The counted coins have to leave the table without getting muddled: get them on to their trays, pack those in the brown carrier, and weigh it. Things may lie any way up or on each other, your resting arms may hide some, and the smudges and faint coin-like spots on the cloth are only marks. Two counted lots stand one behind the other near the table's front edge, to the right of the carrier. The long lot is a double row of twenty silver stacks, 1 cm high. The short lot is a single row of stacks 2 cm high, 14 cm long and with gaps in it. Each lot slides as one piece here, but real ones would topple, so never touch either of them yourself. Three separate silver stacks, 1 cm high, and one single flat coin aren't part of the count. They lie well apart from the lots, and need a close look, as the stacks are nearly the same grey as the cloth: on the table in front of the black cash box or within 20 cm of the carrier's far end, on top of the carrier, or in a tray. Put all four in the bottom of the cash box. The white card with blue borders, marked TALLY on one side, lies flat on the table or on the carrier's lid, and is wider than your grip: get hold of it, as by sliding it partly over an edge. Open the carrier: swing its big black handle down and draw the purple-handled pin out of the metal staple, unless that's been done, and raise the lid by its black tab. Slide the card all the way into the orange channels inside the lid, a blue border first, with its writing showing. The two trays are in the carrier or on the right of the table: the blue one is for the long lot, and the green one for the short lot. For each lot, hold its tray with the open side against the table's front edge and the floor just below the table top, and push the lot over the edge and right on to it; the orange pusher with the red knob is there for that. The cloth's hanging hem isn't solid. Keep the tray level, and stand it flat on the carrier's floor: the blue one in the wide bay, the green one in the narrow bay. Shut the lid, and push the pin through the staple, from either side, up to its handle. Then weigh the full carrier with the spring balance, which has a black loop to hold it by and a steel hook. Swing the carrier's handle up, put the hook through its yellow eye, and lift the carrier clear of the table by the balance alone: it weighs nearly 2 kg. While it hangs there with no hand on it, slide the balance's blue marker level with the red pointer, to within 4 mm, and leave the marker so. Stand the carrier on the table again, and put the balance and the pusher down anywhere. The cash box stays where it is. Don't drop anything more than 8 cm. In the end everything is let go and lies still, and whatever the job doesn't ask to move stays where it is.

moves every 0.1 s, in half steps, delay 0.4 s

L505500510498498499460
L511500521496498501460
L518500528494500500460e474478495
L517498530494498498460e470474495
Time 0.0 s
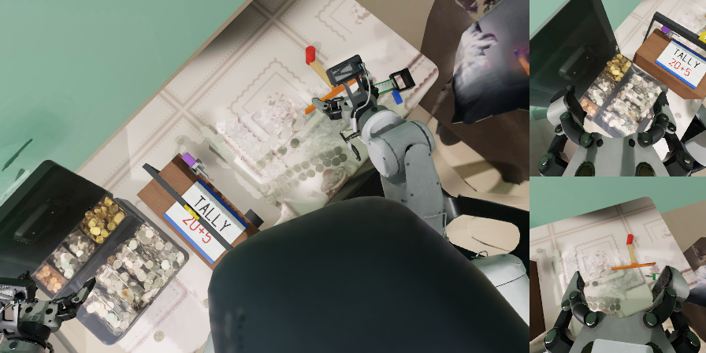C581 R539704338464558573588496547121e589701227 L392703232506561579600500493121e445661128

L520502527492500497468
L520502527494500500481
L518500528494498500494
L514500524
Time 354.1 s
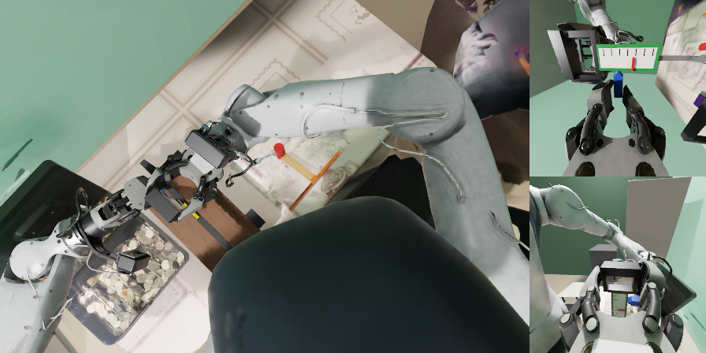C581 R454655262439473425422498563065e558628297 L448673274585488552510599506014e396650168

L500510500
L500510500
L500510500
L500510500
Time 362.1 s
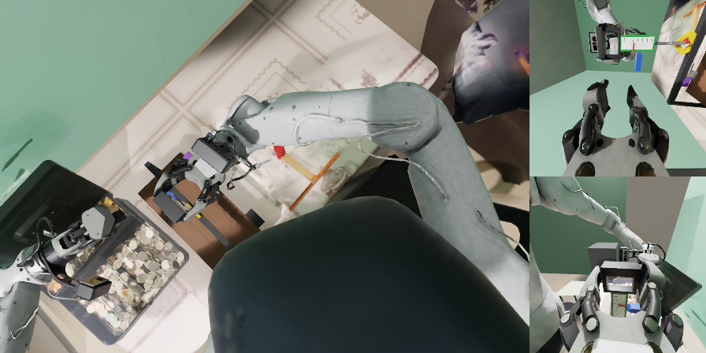C581 R454668262439472425423498564065e554638296 L427681261585488552510599506030e395644166

R503506497
R503506497
R503506497
R501506498
R501504498
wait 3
R501508498
R501512498
R501514498
R501516498
R501518496
R501520496
R501522496
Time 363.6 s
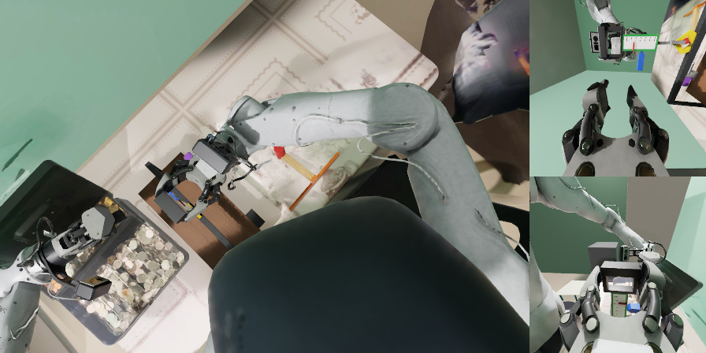C581 R454669262439473425423498563065e554639296 L427681261585488552510599506030e395644166

R501522496
R501524496
R501526498e503522497
R499526497e503524497
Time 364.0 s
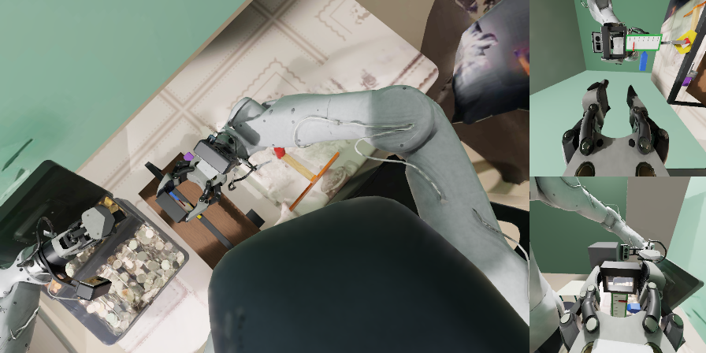C581 R454671262440472425423498563065e554641295 L427681261585488552510599506030e395644166

R499524502
R501520503
R501514503
R500510500
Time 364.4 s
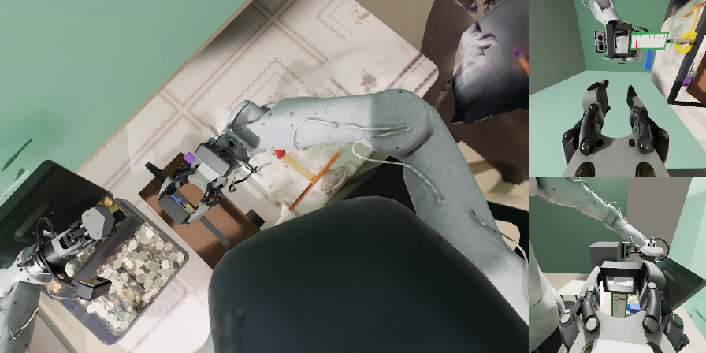C581 R454674262440472425422498563065e553643295 L427681261585488552510599506030e395644166

R500510500
R501510498
R501510498
R500510500
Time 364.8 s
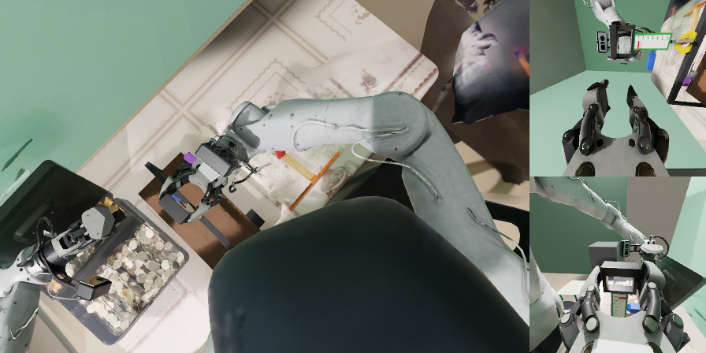C581 R454675262440472425423498563065e553645294 L427681261585488552510599506030e395644166

R500510500
R500510500
R500510500
R500510500
R500510500
R501510498
R501510498
R501508498
R501508498
R500514500
R499520502
R492518493
R487512484
R483506481
R490506488
R493504491
R491506490
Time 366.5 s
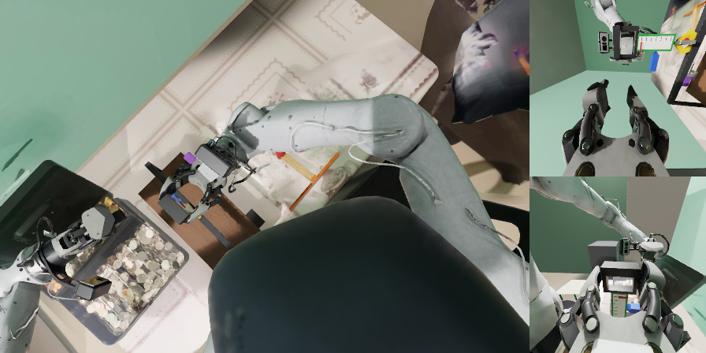C581 R453677262440472425423498563065e552647294 L427681261585488552510599506030e395644166

R490504488
R490506488
R490506488
R492506493
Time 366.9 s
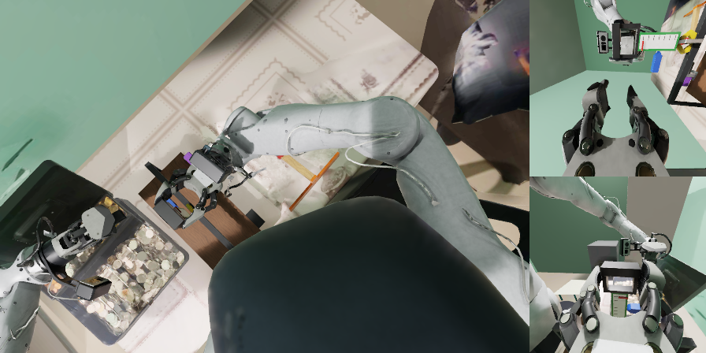C581 R451677259440472425422499563065e551647293 L427681261585488552510599506030e395644166

R495504496
R498504499
R500506500
R500506500
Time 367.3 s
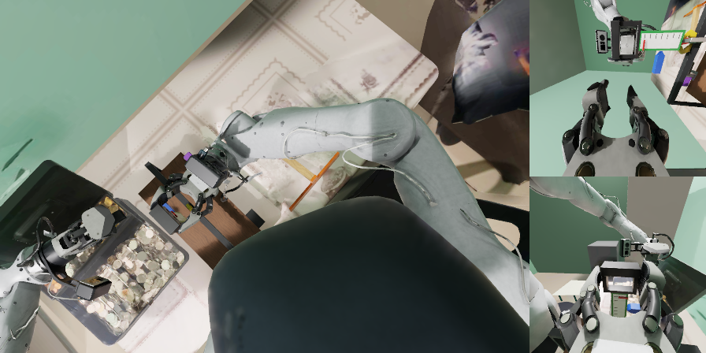C581 R449678257440472425422499563065e550647293 L427681261585488552510599506030e395644166

R499506502
R499506502
R500504500
R501504498
R500506500
R499506502
R499506502
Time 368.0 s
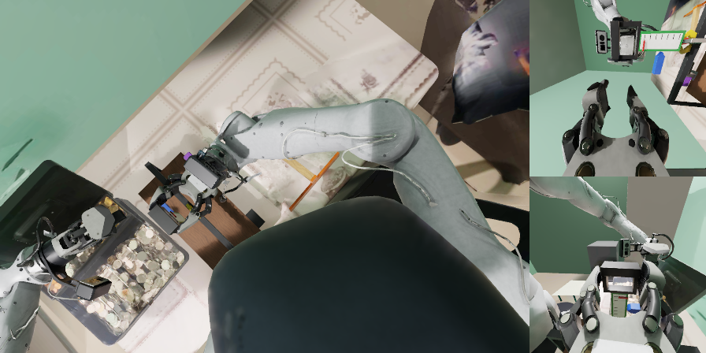C581 R449677257440472425422499563065e549647292 L427681261585488552510599506030e395644166

R500504500
R500504500
R497466497
R495428496
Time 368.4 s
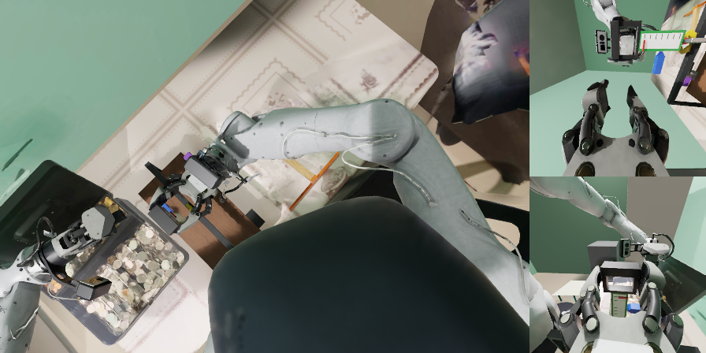C581 R449677257440472425422499563065e550646293 L427681261585488552510599506030e395644166

R520422522509500493490
R544444548516500487490
R555476565519504483490e549410518
R554502562517504483490e537424509
R555518559518502481490
R536512541513502488490
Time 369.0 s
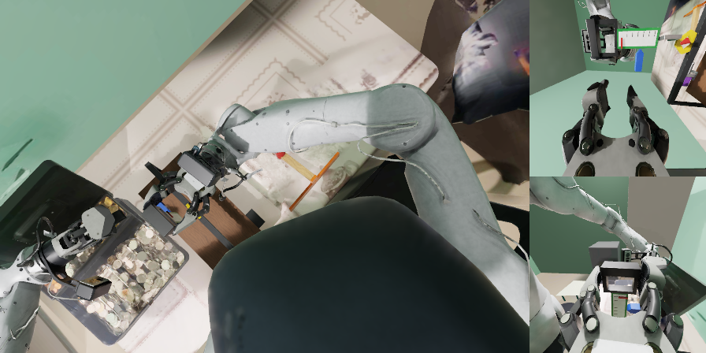C581 R451666258440476424422500562065e554637296 L427681261585488552510599506030e395644166

R533524538513502488490
R540544536517502483490e508466496
R547554547520504480490e508462496
R531536531514502486490
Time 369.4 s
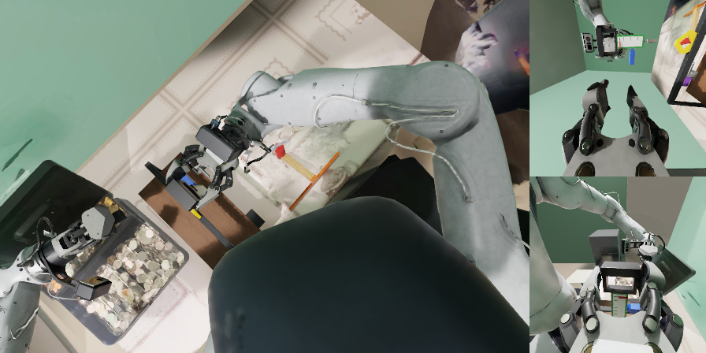C581 R461665269437491423423502563065e561624298 L427681261585488552510599506030e395644166

R530540528513502488490
R536552535516502485490
R544560544518502481490e496478494
R529540532514502486490e486476493
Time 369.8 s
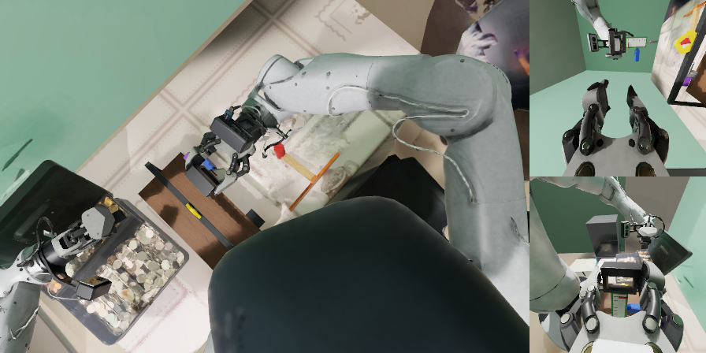C581 R468671275436505424424504565065e564618298 L427681261585488552510599506030e395644166

R530544528516502485490
R535550532517502483490
R543560539518502481490
R531542531513502488490e485490494
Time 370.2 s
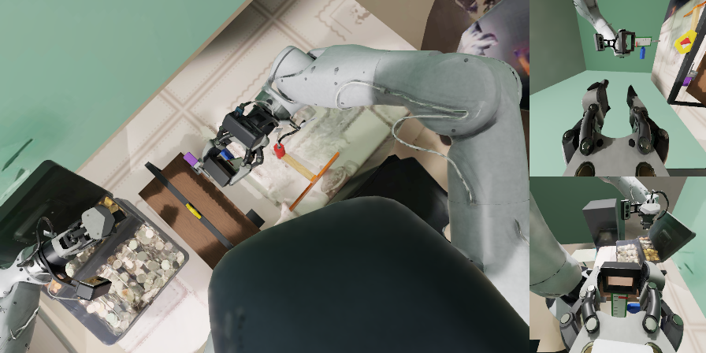C581 R474680281436517425425506566065e565616297 L427681261585488552510599506030e395644166

R531542531513502488490e479488492
R536552535517500483490
R542560541518502479490
R529540530514502486490
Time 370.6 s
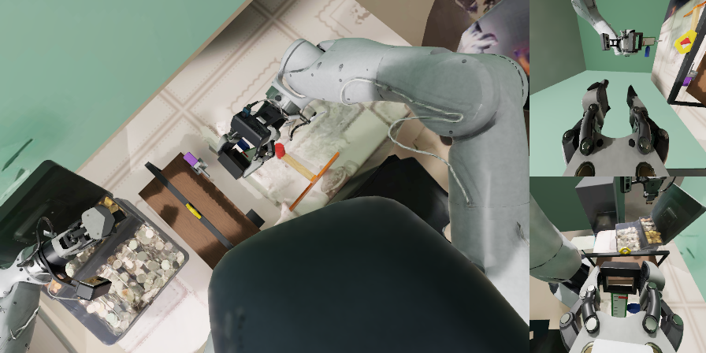C581 R481689287438531428426507567065e564614297 L427681261585488552510599506030e395644166

R530540528513500488490e479494494
R536548535516500485490e473496492
R547560541518502479490
R532542529514502486490
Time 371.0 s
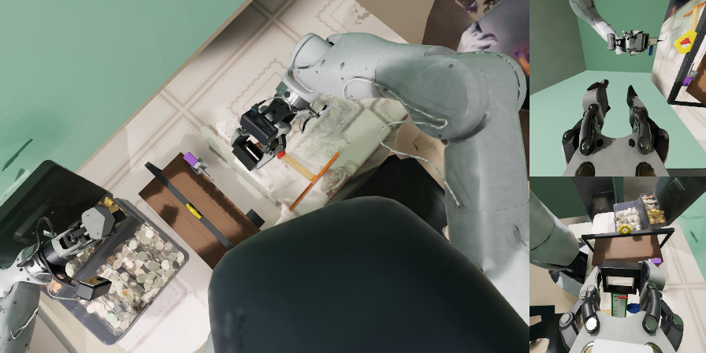C581 R487698293441544432428509568065e561612296 L427681261585488552510599506030e395644166

R532542529514502486490
R536550535515500482490
R545558540518500481490e474510495
R533542527513500488490e472506494
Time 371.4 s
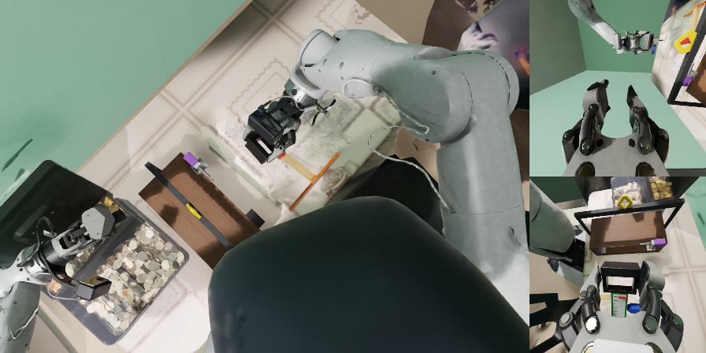C581 R494706298445555437429509570065e558612295 L427681261585488552510599506030e395644166

R535544526512500485490
R539550533515502482490
R545560540518502479490
R532540529513500488490
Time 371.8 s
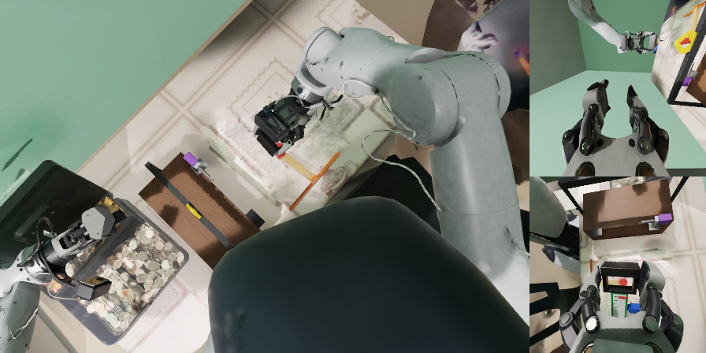C581 R500715304451566443431510572065e556613295 L427681261585488552510599506030e395644166

R532540529511500487490
R540550536515500482490e480518497
R548558539518502479490e476522496
R535542526514500486490
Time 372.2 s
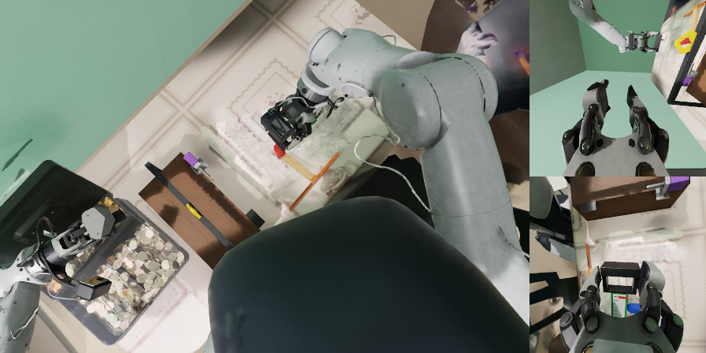C581 R507724310458576450433511573065e553615294 L427681261585488552510599506030e395644166

R535540528512500485490
R540550536515500482490
R544554537518500481490
R533540527513500488490
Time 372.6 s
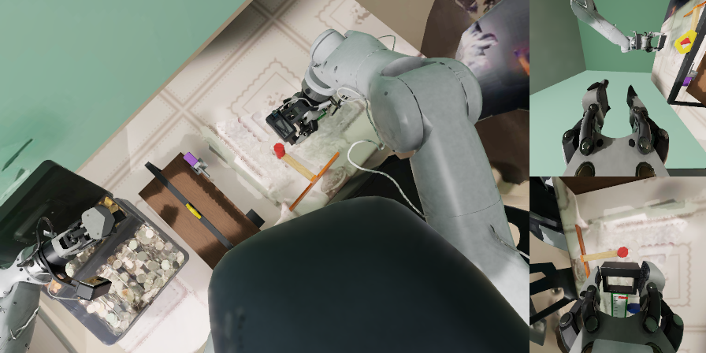C581 R513732316465584458435511575065e551618294 L427681261585488552510599506030e395644166

R528534523510500489490
R527532525510500489490
R526530522508500490490
R521524518507500492490
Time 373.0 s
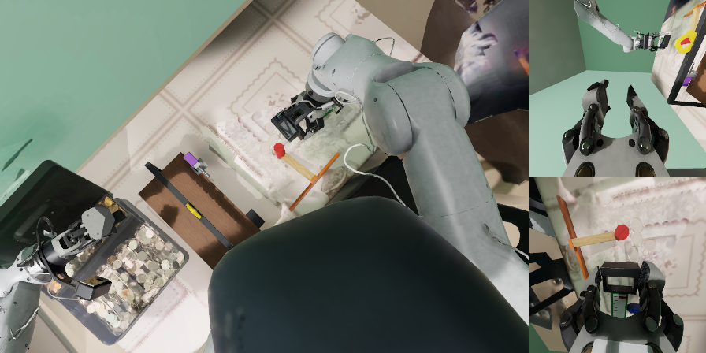C581 R520741321474590466436510576065e549622294 L427681261585488552510599506030e395644166

R520520516507500492490e489514496
R518516515507500494490e489510496
R514514514507498494490
R515514512507498494490
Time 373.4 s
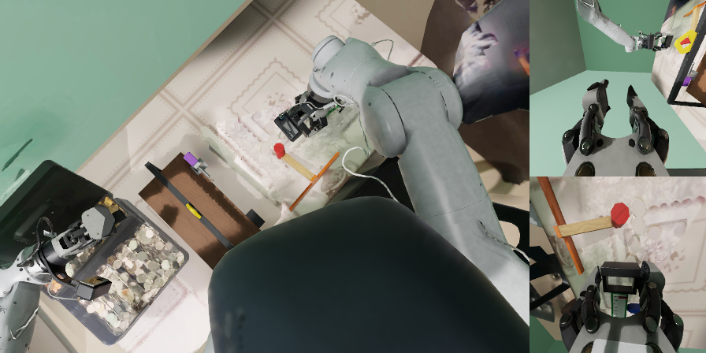C581 R524746325479593471437510577065e549626294 L427681261585488552510599506030e395644166

R513512511505500493490
R514512514504500495490
R510510512
R510506508
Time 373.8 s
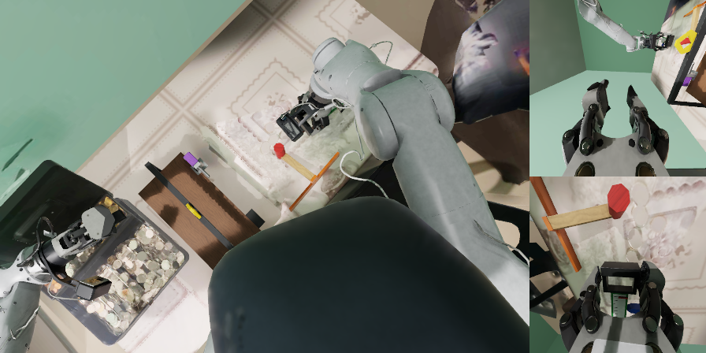C581 R526749327482595474438510578065e547628294 L427681261585488552510599506030e395644166

R511504506
R510502508
R510502508
R510502508
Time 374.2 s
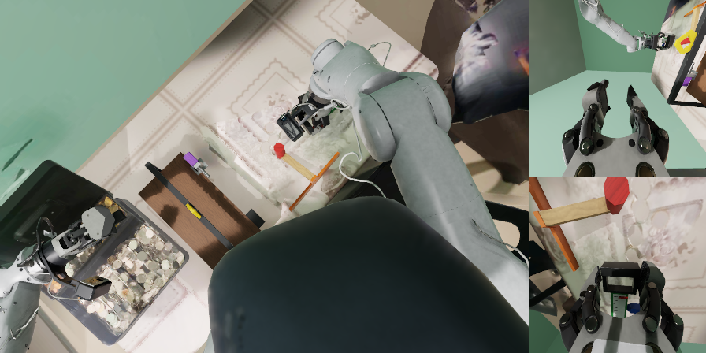C581 R527751328484595475438510578065e547629294 L427681261585488552510599506030e395644166

R511502506
R509502505
R505502504
R505502504
R505502504
R505500504
R505500504
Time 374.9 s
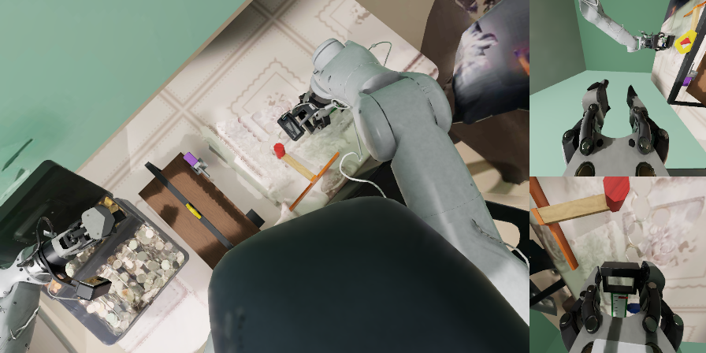C581 R528751328484596475438510578065e547630294 L427681261585488552510599506030e395644166

R503500503
R503500503
R503500503
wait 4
R502518501503500499490
R500532500
R499536496
R499530497502502501490
R501524498
R499518496
R497516497
